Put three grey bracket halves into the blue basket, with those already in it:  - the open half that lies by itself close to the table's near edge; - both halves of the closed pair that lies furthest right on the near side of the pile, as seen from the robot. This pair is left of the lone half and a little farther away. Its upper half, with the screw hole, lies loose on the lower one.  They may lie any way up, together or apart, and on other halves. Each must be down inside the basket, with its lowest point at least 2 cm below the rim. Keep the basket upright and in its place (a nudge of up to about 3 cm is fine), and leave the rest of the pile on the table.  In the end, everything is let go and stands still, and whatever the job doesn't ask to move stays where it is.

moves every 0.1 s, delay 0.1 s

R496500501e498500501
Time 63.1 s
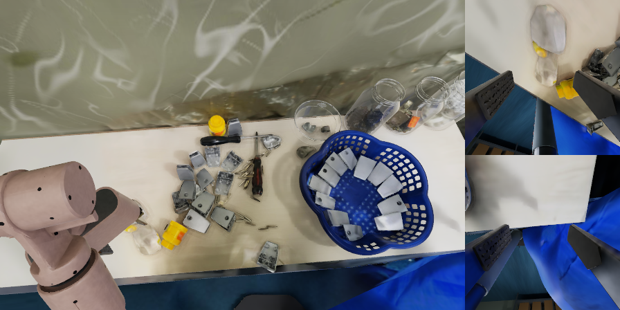C566 R648644260499600502600501498082e666610213 L438645264500600504574498567083e461612218

R484501503500501502500e493500503 L501502498
R467501506500503504500e484499507 L501503498
R451500507500503505500e476498510 L501502499
R437498507500503505500e469495513 L501501499
R427495505499504505500e464493515
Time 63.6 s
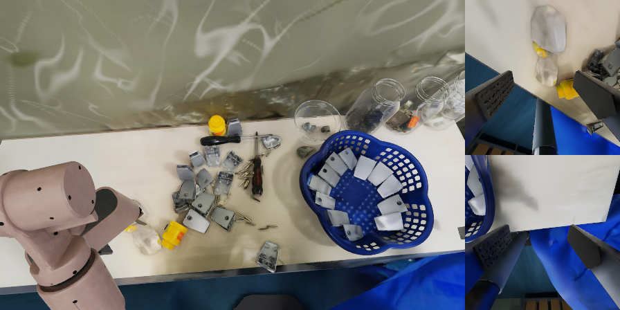C566 R632644262494600501600506492082e659609216 L438645264500600504574498567083e461612218

R420492501499504505500e460490515
R416489497499503505500e457488514
R415487492499503504500e456486513
R419486488500504503500e457484511
R425486485500503502500e459484508
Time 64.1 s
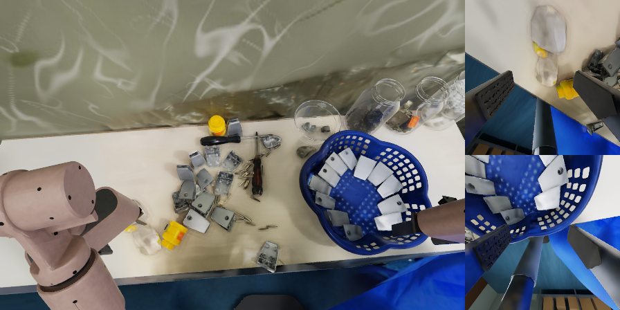C566 R592640261487599500598512482082e639604224 L438645264500600504574498567083e461612218

R433487482500503502500e463484506
R443488482501503501500e468485504
R454491484501502500500e473486503
R467493487e480489501
R481496492500501501500e489494500
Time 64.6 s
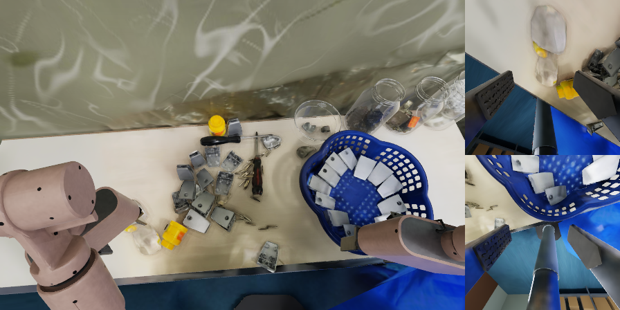C566 R563634253487599502596513476082e622596227 L438645264500600504574498567083e461612218

R492499497e496498500
R498500500
hold
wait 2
R493504500e497501499
R476513499500502501500e490501497
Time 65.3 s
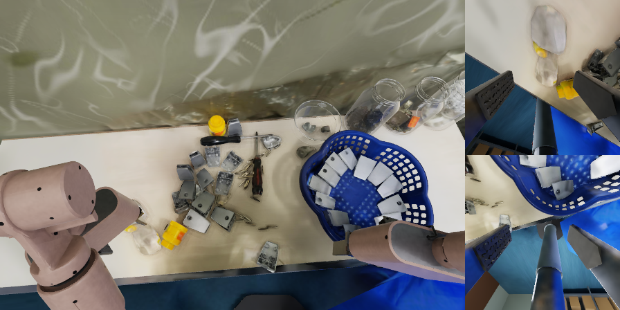C566 R559633251486599502596514476082e619595226 L438645264500600504574498567083e461612218

R455524496500504503500e482501494
R441533494501504504500e475501491
R435538492501505504500e471500489
R436539490502505503500e470498488
R444536490503505503500e473498488
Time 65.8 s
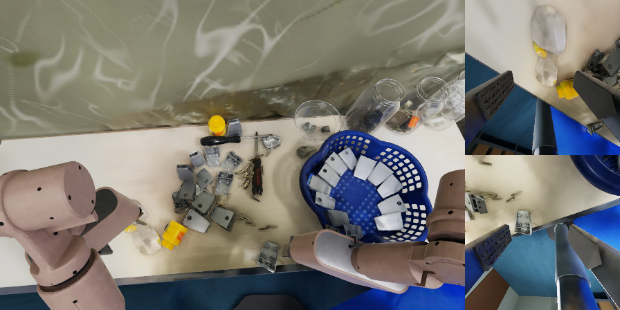C566 R533648250481598505592520467082e609595223 L438645264500600504574498567083e461612218

R457529492503504503500e479499490
R474519495502502502500e487499493
R489507498e494499497
R498501499
hold
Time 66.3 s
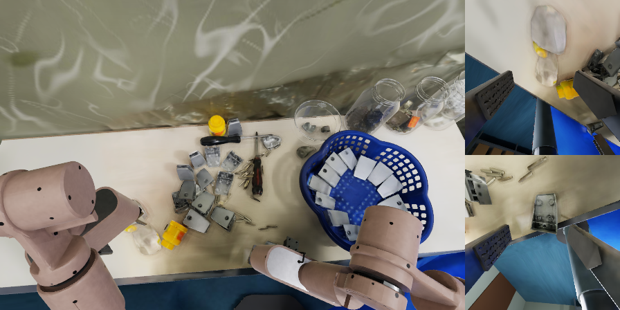C566 R518658248478597509590524464082e601594219 L438645264500600504574498567083e461612218

hold
hold
R500505501500500499478
R500510500500501499478
R499510500499501499490
R499509500
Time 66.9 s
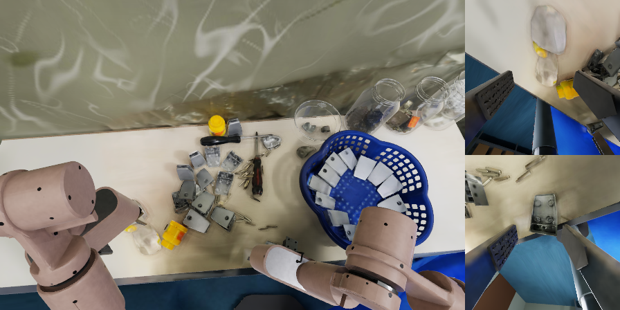C566 R518660248479597510590524463063e601594219 L438645264500600504574498567083e461612218

R500508500499501499500
R500507500e498495502
R499506500500500499500e498494502
R500505501
R500505500
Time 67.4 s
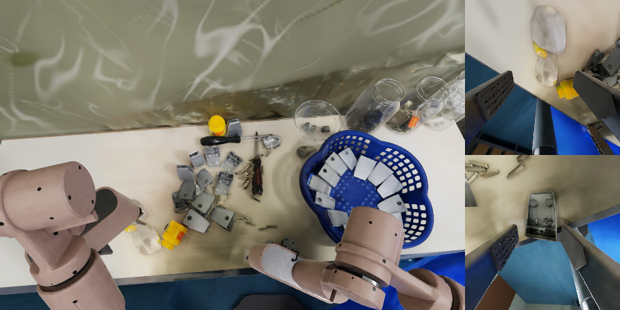C566 R518664248481598508590521462060e600594219 L438645264500600504574498567083e461612218

R500505500
R500503500
R500501500500500499460
R500500500500500499460
R500500500500500500477
